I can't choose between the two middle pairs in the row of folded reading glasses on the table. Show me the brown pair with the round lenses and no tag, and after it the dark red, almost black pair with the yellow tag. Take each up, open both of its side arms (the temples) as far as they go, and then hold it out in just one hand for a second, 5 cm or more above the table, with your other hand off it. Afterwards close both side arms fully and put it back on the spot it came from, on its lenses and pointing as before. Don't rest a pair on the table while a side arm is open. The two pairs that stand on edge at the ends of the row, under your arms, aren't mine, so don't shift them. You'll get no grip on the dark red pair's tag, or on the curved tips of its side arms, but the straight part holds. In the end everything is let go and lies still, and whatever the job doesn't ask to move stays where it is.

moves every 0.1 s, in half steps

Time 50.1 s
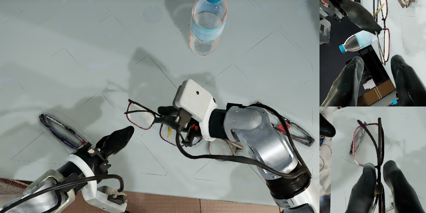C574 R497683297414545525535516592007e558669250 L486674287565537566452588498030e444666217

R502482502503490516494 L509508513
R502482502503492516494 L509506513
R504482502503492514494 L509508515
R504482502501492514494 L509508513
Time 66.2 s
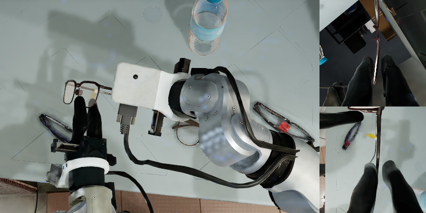C574 R489648295439573530517475595010e545631260 L470650294487518598420440500008e440646229

R496494496498498502511 L494510499497498506493
R504498504 L494504499
R504498504 L494504499
R504498504 L496502500
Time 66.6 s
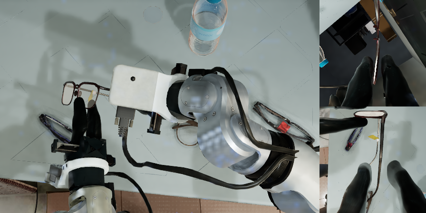C574 R488648295438573529517476596016e544631260 L470651294486518597421439500008e440647229

R504500504 L496502500
R512488497
R519478492
R523474488
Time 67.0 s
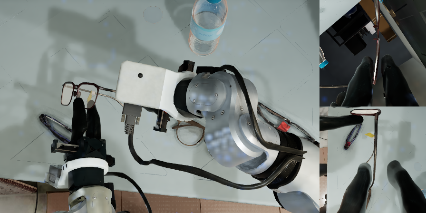C574 R491645295438573531518475595016e546630259 L470651294486518597421439500008e440647229

R515480485
R511490491
R507492493498500500484
R509492493500500500484
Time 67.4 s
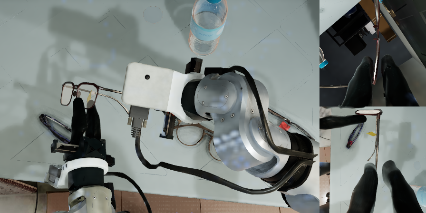C574 R493643294438573530517476595003e548628259 L470651294485518597421439500008e440647229

R511490493500500500495
R511488493
R511488493 Le496488498
R508492495 Le496488498
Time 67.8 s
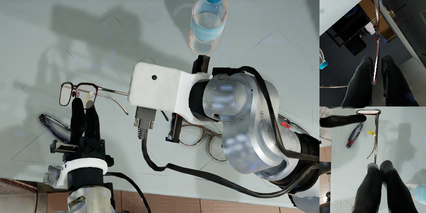C574 R495640293438572530517475595000e550627259 L469651294485518597422438499008e440646229

R504498496
L506502501
hold
hold
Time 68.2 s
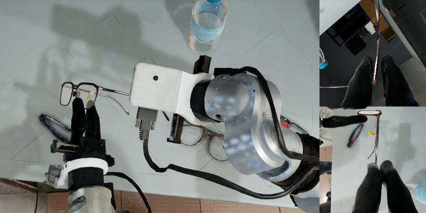C574 R495640292438572530517475595000e550626259 L470651294485518597421438499008e440645229

hold
hold
hold
hold
hold
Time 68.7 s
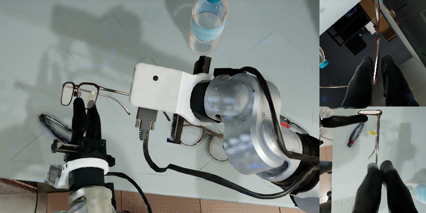C574 R495640292438573530517476595000e550626259 L470651294486518597421439500008e440645229

hold
hold
hold
hold
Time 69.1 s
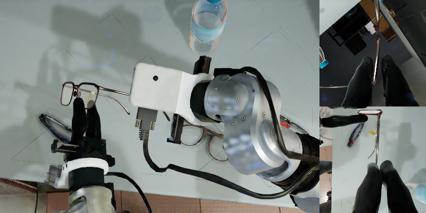C574 R495640292438573530517476595000e550626259 L470651294486518597421439500008e440645229

hold
hold
hold
hold
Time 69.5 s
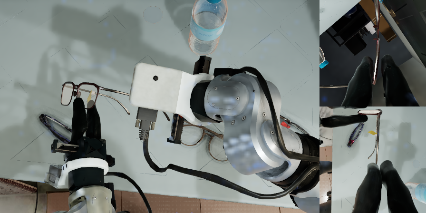C574 R495640292438573530517476595000e550626259 L470651294486518597421439500008e440645229

hold
hold
R491512507500498504500 L504498500499502492493
R481524514499498506500 L506498501495504484493
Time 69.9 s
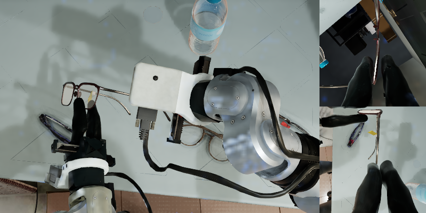C574 R494641293438573529517477596000e550627259 L470651294487519597420440501008e440645229

R472532522499496512500 L510494501492506473493
R472534524501496514500 L512494503491506467493
R482520521502494518500 L514496503489506461493
R489506515502494520500 L516496505488508457493
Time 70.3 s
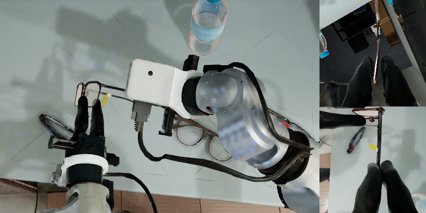C574 R491647296431568526517480597000e549634260 L472650294494526596410456506008e439645228

R493496513502494520500 L518496506488508455493
R493496511502494520500 L518494506488508455493
R493498511502494522500 L518494504488508453493
R493500511502494522500 L520494504488510453493
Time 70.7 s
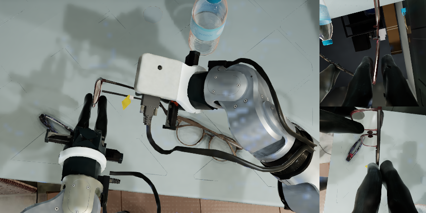C574 R490648298423559524516482597000e550639260 L475649295505533594403481512008e439645227

R493500511502496522500 L520496506488510453493
R493500511500496522500 L520496506488510453493
R489504509500496522500 L520498506488510453493
R487504509500494522500 L520496506488510453493
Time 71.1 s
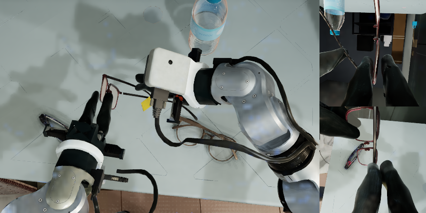C574 R489650301417550523517485597000e551644260 L478650296519537591402508517008e439647227

R485506507502494524500 L520496506488510453493
R485506507502496524500 L520496504488510451493
R484506505502496524500 L522498504488510451493
R485506507502496524500 L522498504488510451493
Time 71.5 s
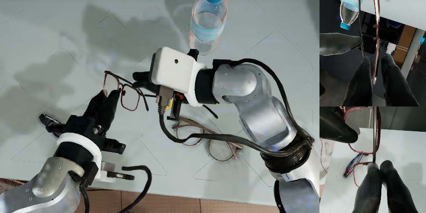C574 R488653303411540522518487598000e552650259 L481650297533537587409535520008e440650227

R488502503502496518500 L518496504491508463493
R490500499501498512500 L512496501494506475493
R501494492500498504500 L504502496497506484493
R511494487496498500500 L501510494497506488493
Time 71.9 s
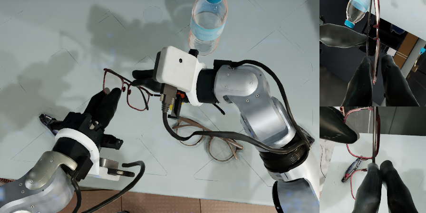C574 R488653304409535522519489597000e552652259 L482651298539536584414548519008e440652226

R540490481491500489500 L489528491491506483493
R562490477483500482500 L479542488486504479493
R546492480487500487500 L481532490489504483493
R544508482487496491500 L485532491490504479493
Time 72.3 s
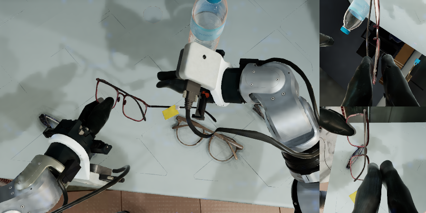C574 R498652302413544521521494598000e558649258 L478659296544539581420558516008e440655222

R553518487487496491500 L487540491487504471493
R547518492489496491500 L489538493488502475493
R539532493490496497500 L496530496490502473493
R540548498492496503500 L502530496489502469493
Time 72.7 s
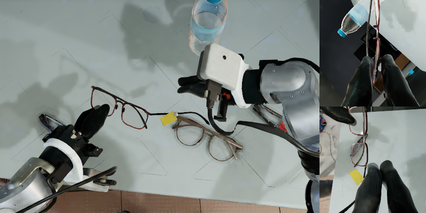C574 R507657301415549518521501598000e563649257 L476666295550538578429570511008e440658219

R536540501495496506500 L502530496491502471493
R528532498497494510500 L508526497491500471493
R526532496499494512500 L514522497491500471493
R529536495499496512500 L516522497491500471493
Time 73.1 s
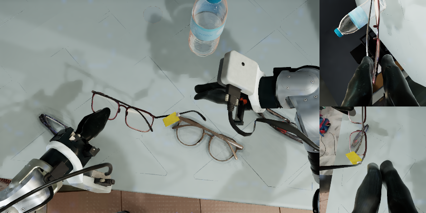C574 R513665302413547515520505598000e566653255 L477671295554535577439579506008e441661219

R514516495503496508500 L512512497494502477493
R509510491503496508500 L516512497496500478493
R507510485501496510500 L518512500496500476493
R508512483499496510500 L522512498494500473493
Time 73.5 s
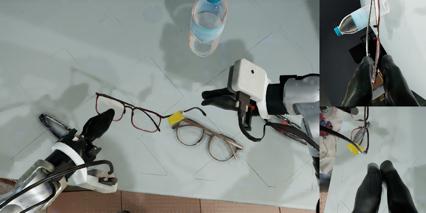C574 R517670300411544514519506598000e569657252 L479674295557531576449586503008e443664218

R503504484503496510500 L516508499494500477493
R501500488503496508500 L514504497495502484493
R497496486503496506500 L514504497497500484493
R493492483501496506500 L518504498498500482493
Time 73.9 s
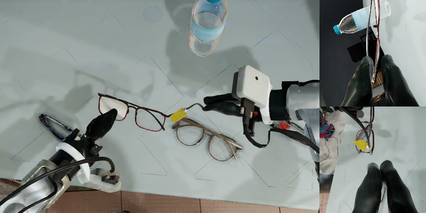C574 R517671298410541513517507598000e570660250 L480676296558528576458591499008e445666219

R492492481501498506500 L520502500498500480493
R492492481 L518502500498502482493
R495492488 L514500497499502488493
R497494494 L512496497501502492493
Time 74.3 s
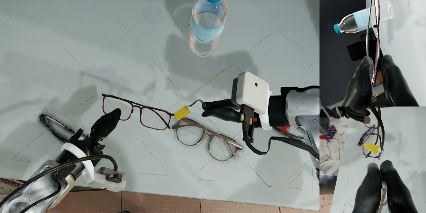C574 R517670296409539513517507598000e571661249 L481677296559525576464593497008e446668219

R496496496 L510494495501502494493
R496496496 L510494495501504494493
R496496496 L511494493501504494493
R498496496 L510494495503504494493
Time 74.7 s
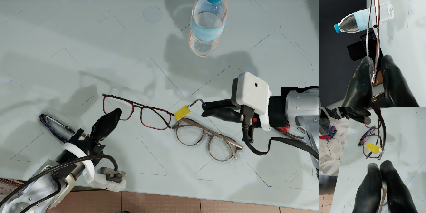C574 R517670296409539512516507598000e571661249 L482677296560525576465594497008e446668219

L508494495
L506496497
L502498498
hold
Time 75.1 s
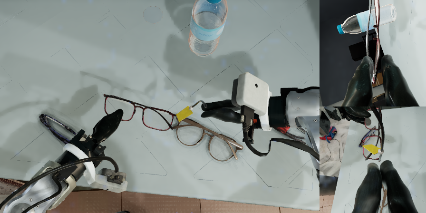C574 R516670295408538512516507598000e572661249 L483676296561523576466594499008e446668218

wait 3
R496496500502500500500
R492492499504500498500
R492492499 L504502500498500502493
R492492497500502500500 L508502499498502504493
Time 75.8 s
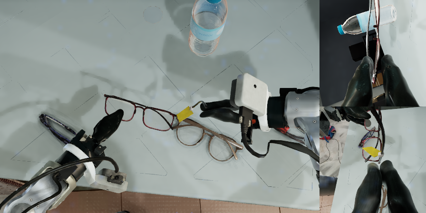C574 R516669295409539513517506598000e571661249 L483676296561524576466594498008e446668219

R482490498498506500500 L516504497497506508493
R472488498496506500500 L524502496497508510493
R464496501492508497500 L527506494497510514493
R460502500492506497500 L529508493497510514493
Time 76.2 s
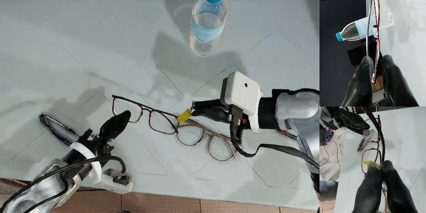C574 R512668295409539516521508598000e570661250 L486677295562528573462592498008e446668220

R462514501492506497500 L527508492497510512493
R470518501494504497500 L523506494497508512493
R478516502496504500500 L518506496497506510493
R482516500 L514504495499506508493
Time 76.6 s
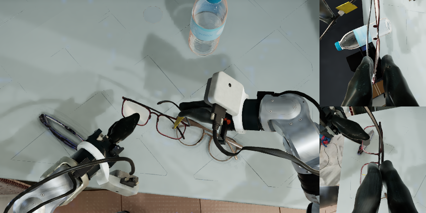C574 R507670296410540518524511596000e566662251 L490678294564533569456590498008e447668221

R486516501496502498500 L512504497499504506493
R486518501 L512502497499504506493
R488520501496502496500 L510502499499504506493
R488518501 L510500499499504506493
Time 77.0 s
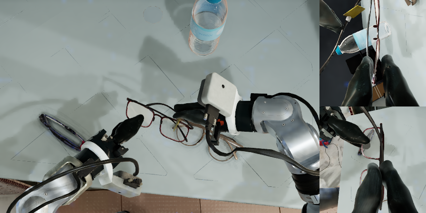C574 R504672295410541518525513596000e565663251 L491678294565535568454589498008e447668222

R492514501 L508500499
R494510499 L504502498
R496506500 L504498498
R496504500
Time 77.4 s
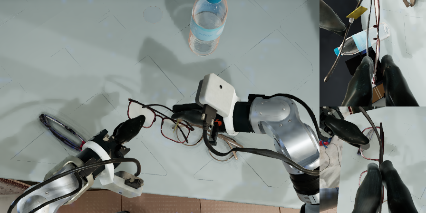C574 R504673296411541518525514596000e565664251 L492679294565536567453588498008e447667222

R496502500
R496504500
hold
hold
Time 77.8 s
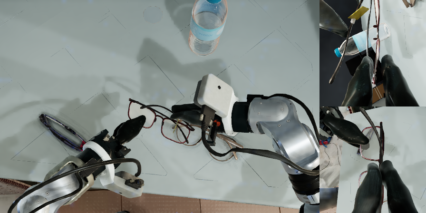C574 R504674296411541518525513596000e564664251 L492679293565536567452588498008e447667222

hold
hold
R492510503500502500500
R486520505500502498500
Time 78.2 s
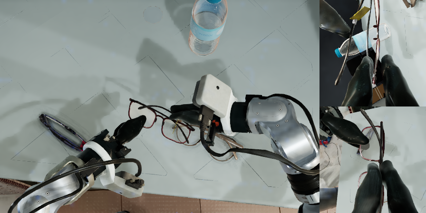C574 R503674296411542518525513596000e564664251 L492678293565536567452588498008e447667222

R488518503
R490518503
R490518503498502498500
R488518503
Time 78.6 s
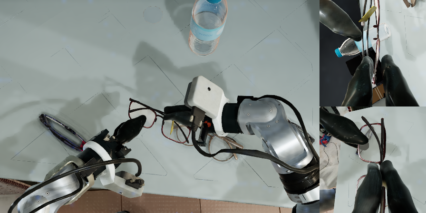C574 R500677296411542518526514596000e562665251 L492678294565536567452588498008e447667222

R492516503
R494512501
R494512501
R496510500
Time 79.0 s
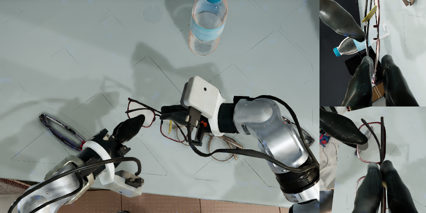C574 R499678297411542518526513596000e561665251 L491679294564537568452588497008e447667222

R498510500
R500510498498500496528
R500510498498500496528
R500508498498500498520
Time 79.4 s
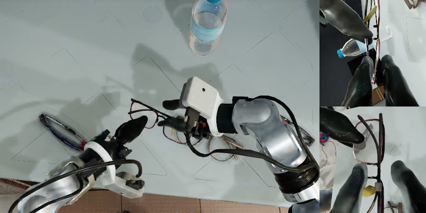C574 R499679297412544519527513596026e561666251 L493678293566535567453588500008e447667222

L494504503
L494504503
L496504504
L496504504
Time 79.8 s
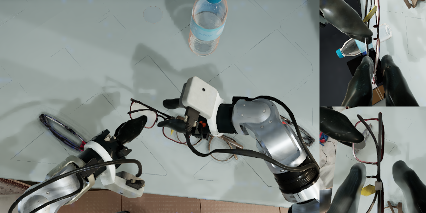C574 R499680297412544519527513595028e560666251 L492678293565536567453588499008e447667222

R494500501501500508500 L496502502
R488500505505502516500
R490498505505502514500
R495496506503502508500
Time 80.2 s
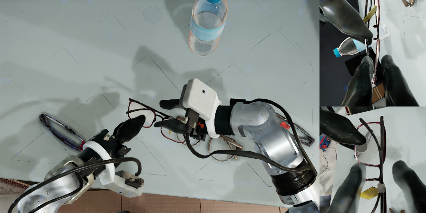C574 R497680297409537520526513596028e560668250 L492679294564537567452588498008e447667222

R498498504502500504500
R500500502502500504473
R500500500502500502473
R502502500500502500486
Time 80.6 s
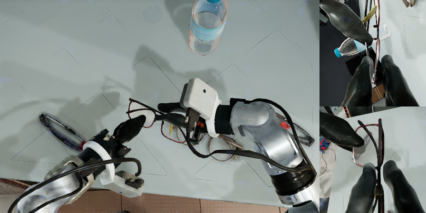C574 R497680297409536520526513596007e560668250 L492679294565537567452588498008e447667222

R500500500500500500494
R500500500500500500494
R500500500500500500494
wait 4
L502500500502500500523
L502500500502500500523
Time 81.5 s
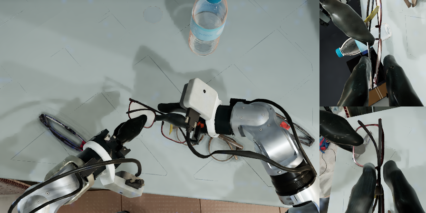C574 R497680297409536521527513596007e560668249 L492678293566535567453588500020e447667222

L500502500500500502517
L494508501
L494508501
L496506502
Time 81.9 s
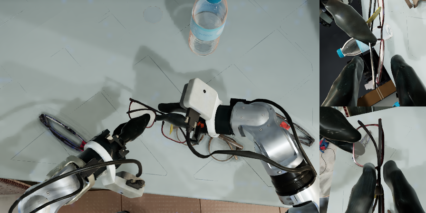C574 R498680298409536521527513596007e560668249 L492678293565535567453588500030e447667222

L496504502
L478492480
L461480460
R500506500497508492494 L460470452
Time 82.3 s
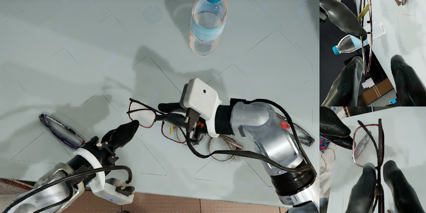C574 R498680298409536521527513596007e560668249 L488679291563538567450587497030e445666219

R498512502495514486494 L474466458503504494500
R496518498492520477494 L473466461503502494500
R496524498492524473494 L469464459
R496530500493528471494 L471466461500502496500
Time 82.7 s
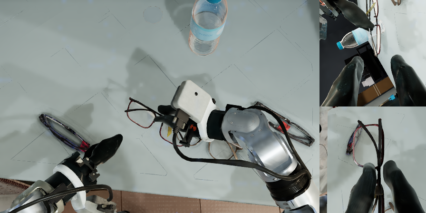C574 R497683298418548530541513590007e558669250 L480674283563538567451587497030e440662211

R496532500493528469494 L475466466
R500542502491528469494 L482472474500504496500
R504552502491530467494 L488478481
R504562502493526471494 L495486490500502496540
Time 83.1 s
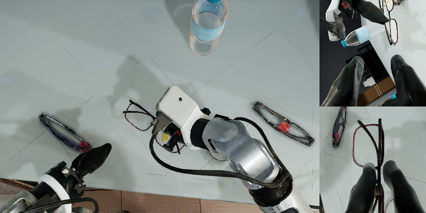C574 R496691297433563539557509582007e552670249 L477670279564538567451587498037e438659207

R506562503494522475494 L496492496498500496540
R504558502496516480494 L500496498498500496527
R506548503497514484494 L500498498498500498508
R502538500497508488494
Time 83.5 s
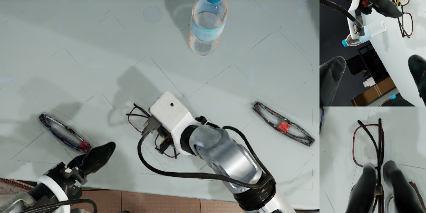C574 R497700298445571544566505575007e547672248 L477670278565538566451587498070e438658207

R502530500499506490494
R500524500501504492494
R496520500
R498520500500502496494
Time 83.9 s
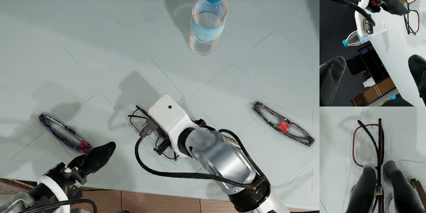C574 R497704298449574545568503573007e546673247 L477669278565537566452588498070e438658207

R496520500500502496494
R496518498501502494494
R498514498
R498508498
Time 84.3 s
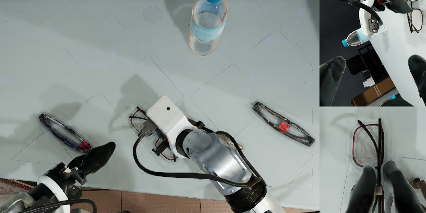C574 R497707298452575545570502572007e545674246 L477669278565538566452588497070e438658207

R496504498
R496502498
R496500498
hold
hold
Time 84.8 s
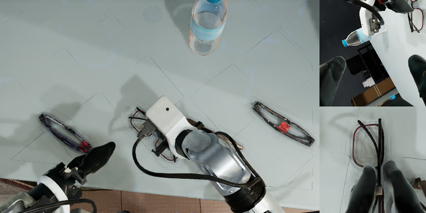C574 R497707298452575545570501572007e545674246 L477670278565538566452588497070e438658207

hold
hold
hold
R500506500
R500512500
